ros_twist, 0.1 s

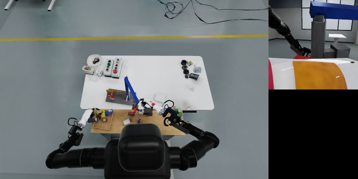R 319 -1 287, -19 98 9, 98 19 2, 31, tips -71 110 181, -80 170 200, -69 120 144, -87 119 134, -108 124 126. L 324 306 70, 14 -93 -35, 99 15 -2, 64, tips -1 129 174, 1 212 181, 17 144 132, 32 153 122, 53 161 116. Camera -15 8 1237, 44 1 -90, 1 -100 -1

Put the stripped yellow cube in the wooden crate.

right_twist: {linear: {x: 0.000, y: -0.006, z: 0.000}, angular: {x: 0.00, y: 0.00, z: 0.00}}
right_gripper: {position: 0.014}
right_thumb: {thumb_x: 0.000, thumb_y: 0.000, thumb_z: 0.000}
right_index: {index_x: 0.000, index_y: 0.000, index_z: 0.000}
right_middle: {middle_x: 0.000, middle_y: 0.000, middle_z: 0.000}
right_ring: {ring_x: 0.000, ring_y: 0.000, ring_z: 0.000}
right_little: {little_x: 0.000, little_y: 0.000, little_z: 0.000}
left_twist: {linear: {x: 0.002, y: 0.005, z: -0.018}, angular: {x: -0.02, y: 0.00, z: 0.03}}
left_gripper: {position: 0.052}
left_thumb: {thumb_x: 0.000, thumb_y: 0.000, thumb_z: 0.000}
left_index: {index_x: 0.000, index_y: 0.000, index_z: 0.000}
left_middle: {middle_x: 0.000, middle_y: 0.000, middle_z: 0.000}
left_ring: {ring_x: 0.000, ring_y: 0.000, ring_z: 0.000}
left_little: {little_x: 0.000, little_y: 0.000, little_z: 0.000}
